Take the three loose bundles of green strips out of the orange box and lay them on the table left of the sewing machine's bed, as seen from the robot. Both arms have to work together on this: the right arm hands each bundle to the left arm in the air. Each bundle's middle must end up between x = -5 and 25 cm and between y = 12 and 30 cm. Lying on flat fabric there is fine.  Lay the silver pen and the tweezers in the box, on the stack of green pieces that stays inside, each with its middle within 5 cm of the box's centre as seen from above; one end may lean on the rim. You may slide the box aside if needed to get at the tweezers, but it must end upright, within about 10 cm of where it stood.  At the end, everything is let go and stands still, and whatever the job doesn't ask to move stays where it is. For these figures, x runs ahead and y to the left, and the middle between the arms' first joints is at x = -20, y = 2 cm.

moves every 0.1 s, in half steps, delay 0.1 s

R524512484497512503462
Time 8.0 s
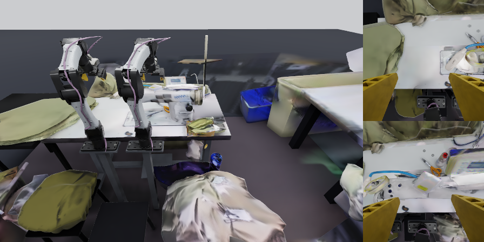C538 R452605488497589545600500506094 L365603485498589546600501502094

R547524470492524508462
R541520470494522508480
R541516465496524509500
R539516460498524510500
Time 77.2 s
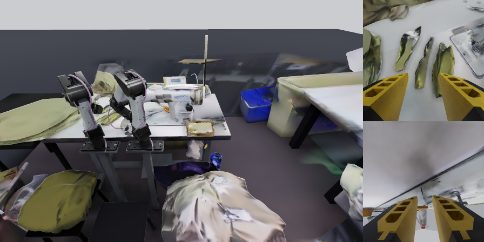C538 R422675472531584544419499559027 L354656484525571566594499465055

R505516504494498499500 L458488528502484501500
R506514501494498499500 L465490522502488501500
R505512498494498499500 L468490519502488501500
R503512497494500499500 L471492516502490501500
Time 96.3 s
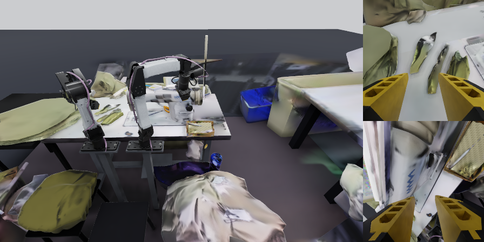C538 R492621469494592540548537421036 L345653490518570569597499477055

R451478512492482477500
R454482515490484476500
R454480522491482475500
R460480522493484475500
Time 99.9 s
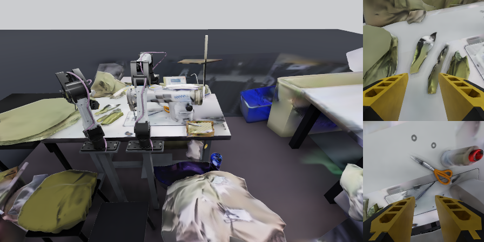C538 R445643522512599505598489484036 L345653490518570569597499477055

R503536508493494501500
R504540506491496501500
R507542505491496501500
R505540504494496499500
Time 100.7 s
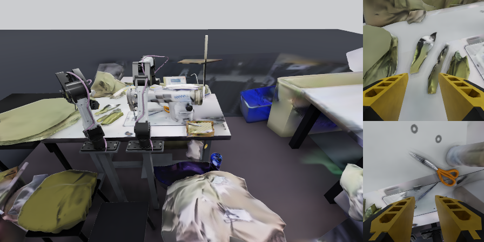C538 R446650522508600499599492485036 L345653490518570569597499477055

R506528502494496498500
R506522502
R506520502
R506520502497496497500
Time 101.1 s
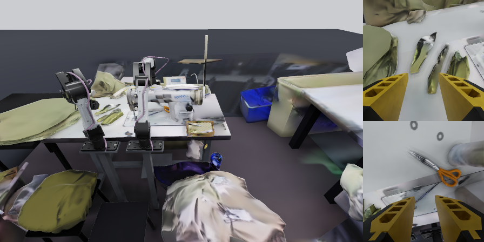C538 R445651522507600498599492485036 L345653490518570569597499477055

R506520501497496497500
R506518501497496497500
R506516501
R506510502
R504506502
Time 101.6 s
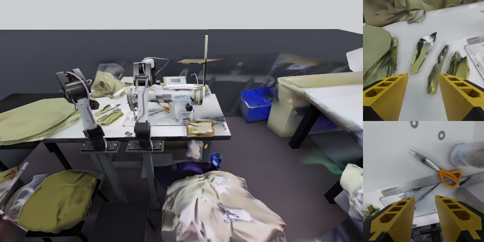C538 R446653522507600497599492487036 L345653490518570569597499477055

hold
hold
hold
hold
R500522485490508502500
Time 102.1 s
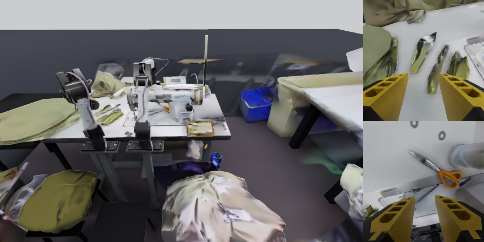C538 R446653522508600497599492487036 L345653490518570569597499477055

R498542473481514509500
R500562465473520512500
R499568461472524514500
R497564455470526515500
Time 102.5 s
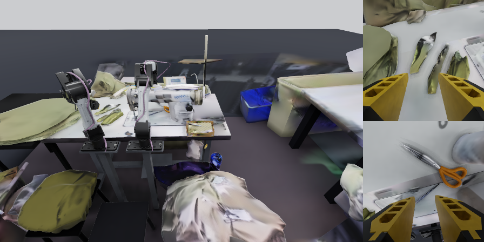C538 R448662518505599486598492483036 L345653490518570569597499477055

R494558452472526514500
R494550454472528514500
R494546452473528512500
R493528466481524509500
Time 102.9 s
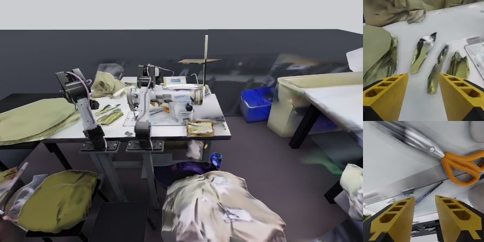C538 R449671512498596473596494473036 L345653490518570569597499477055

R492518473489516506500
R492510483496510505500
R491512481500508504500
R494510484503506503500
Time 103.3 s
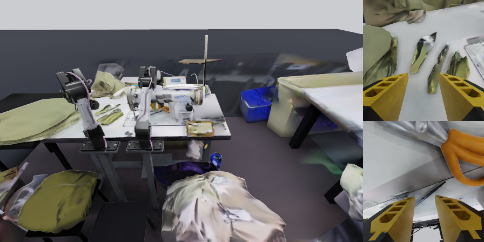C538 R449676507496594467595493469036 L345653490518570569597499477055

R494504484506506502500
R493496491506506502500
R493500486
R494504484
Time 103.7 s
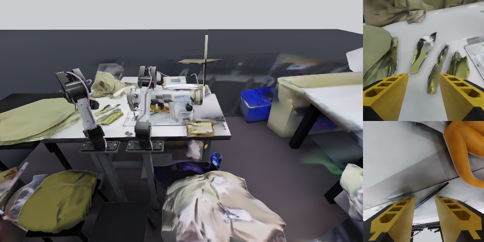C538 R449678506494595469595495468036 L345653490518570569597499477055

R494506482497504503500
R493510482493504501500
R493512480491504501500
R493512480491504501500
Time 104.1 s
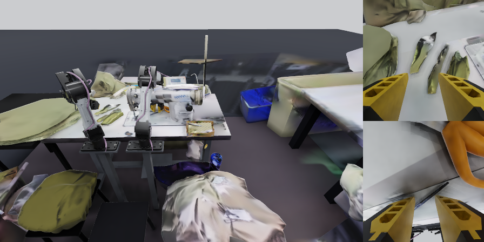C538 R449678506494596471594496467036 L345653490518570569597499477055

R494512478491504501500
R493512480491504501500
R493512480491504501500
R493512480491504501500
R493512480491504501500
R494512478491504501500
R492512479491504501500
R493512480490504502500
R493512480490504502500
R493512480490504502500
R492512479491504501500
R493512480491502501500
R493512480491502501500
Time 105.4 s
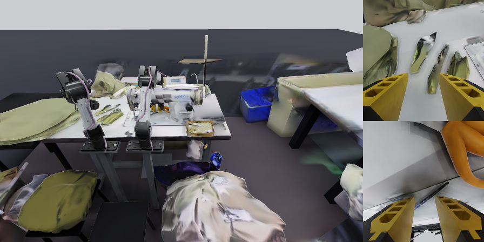C538 R449678506493596472594497467036 L345653490518570569597499477055

R496512479489502500500
R496512479489502500500
R496512479489502500464
R496512479489502500464
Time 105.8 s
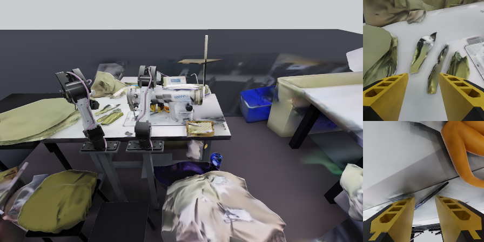C538 R448678505492596471594498466015 L345653490518570569597499477055

R500512480490502498486
R499508487492502499500
R499508487492502499500
R502508486492502499500
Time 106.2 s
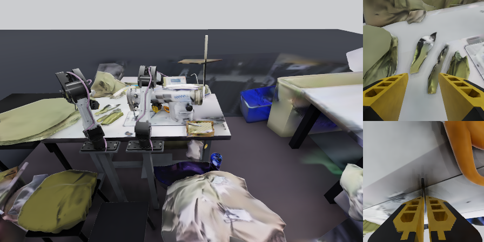C538 R448678505492595471594497466003 L345653490518570569597499477055

R500508485492502499498
R499508487492500499498
R499508487492500499498
R499508487492500499498
R499508487492502499498
R499508487492502499498
R502508486492502499498
R502508486492500499498
R499508487492500499498
R499508487492500499498
R499508487492500499498
R500508485492500499498
R500508485492500499498
R499482493487500499498
R497458501484500497498
R496442529497502497498
R495428557515504495498
R492412570529508493498
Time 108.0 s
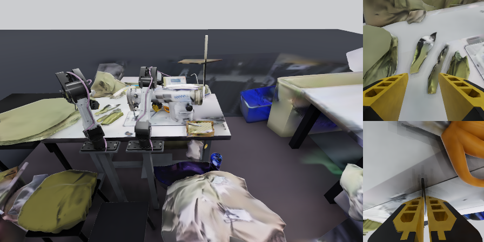C538 R449675509493595469594495465003 L345653490518570569597499477055

R490408576537512490498
R485400567540520489498
R484388563543526490498
R486370559548534490498
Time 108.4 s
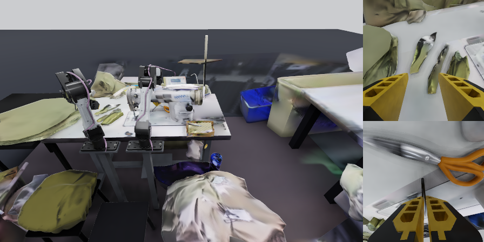C538 R448669517496598480591495458003 L345653490518570569597499477055

R488354560552540490498
R490350550550546489498
R489354541547550492498
R490358528543552492498
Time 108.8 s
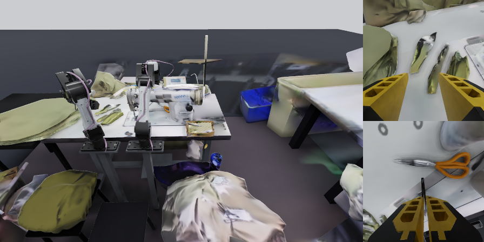C538 R447655523500600497580498440003 L345653490518570569597499477055

R493358521540554493498
R491352511541554496498
R488348503544554499498
R489374500537540500498
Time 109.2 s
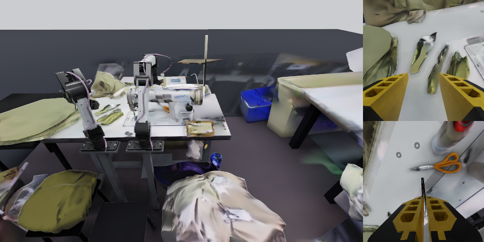C538 R447642525504600509563504422003 L345653490518570569597499477055

R491402501529524499498
R495428507522512500498
R495444507518506499498
R492446508518504499498
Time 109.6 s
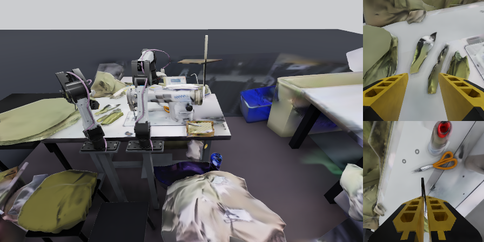C538 R446636524505599513555508417003 L345653490518570569597499477055

R494446508518502499498
R495448507516500498498
R497456503513500499498
R498474499509500499498
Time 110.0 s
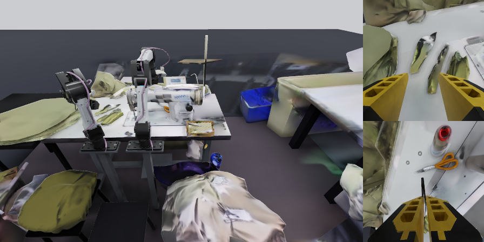C538 R446630526506598520554513417003 L345653490518570569597499477055

R501494498
R500508500
R499514502
R500514500
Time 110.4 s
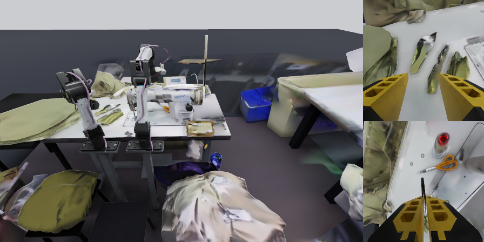C538 R446628525506597522554515417003 L345653490518570569597499477055

R500514500
R500514500
R499510502
R498506504
R500506504
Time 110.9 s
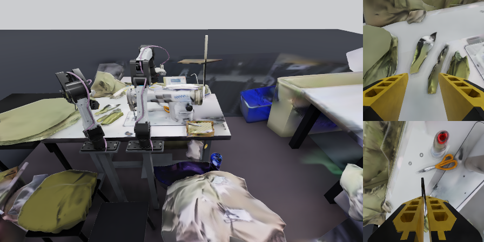C538 R446629525506598521554514417003 L345653490518570569597499477055

R500506504
R499482502509512499498
R501460498520524498498
R498436484530534502498
R500410470539538506498
R505392458543542512498
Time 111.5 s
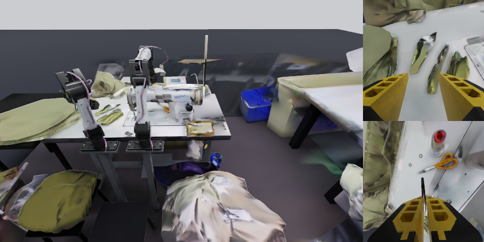C538 R445626523509596526545519413003 L345653490518570569597499477055

R509394454543544516498
R513416449536544522498
R516436446530542528498
R525446446523540534498
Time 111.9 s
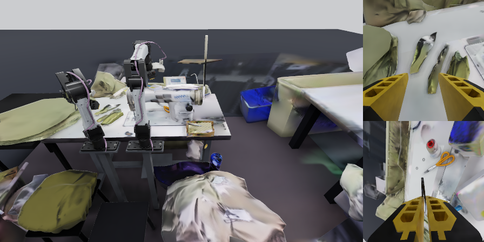C538 R445613514509591541525538411003 L345653490518570569597499477055

R530448445519538538498
R535452443516526539498
R533462438512512538498
R534472430508496532498
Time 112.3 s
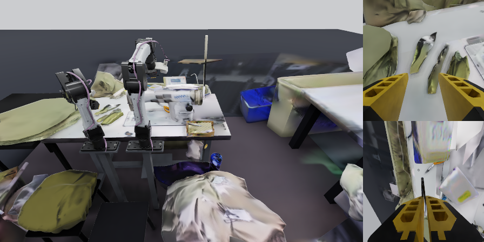C538 R453607506502588547502547412003 L345653490518570569597499477055

R530480428509484525498
R529486427511474520498
R527492427515468515498
R529494427519466510498
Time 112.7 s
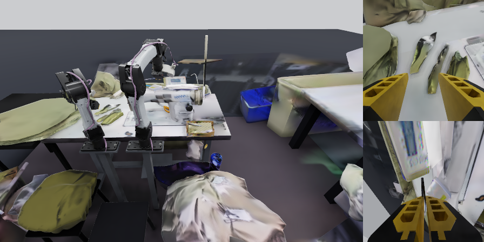C538 R462606495492587549498549413003 L345653490518570569597499477055

R529498432523464508498
R531502437524464504498
R533506442525466502498
R514500462522472500498
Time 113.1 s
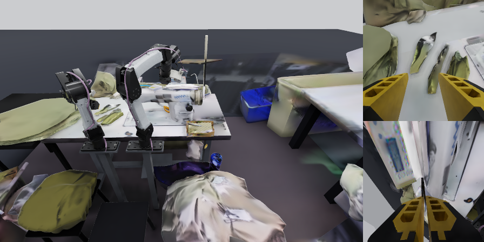C538 R472609483485583553503554416003 L345653490518570569597499477055

R515502465521474496498
R519506465522478494498
R519504467519484495498
R527510466516486494498
